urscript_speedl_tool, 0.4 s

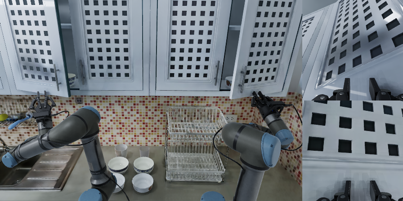R 623 406 1142, -10 -46 88, 99 0 11, 31. L -634 407 1137, -22 -80 56, 93 0 36, 31. Camera 1057, 0 37 93, 100 0 0

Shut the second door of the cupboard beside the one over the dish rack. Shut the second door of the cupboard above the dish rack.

speedl(in_tool([-0.023, -0.010, 0.050, 0.11, -0.09, 0.04]), a=5) # right
rq_move(164) # right
speedl(in_tool([-0.035, 0.037, 0.027, -0.07, -0.13, -0.08]), a=5) # left
rq_move(165) # left
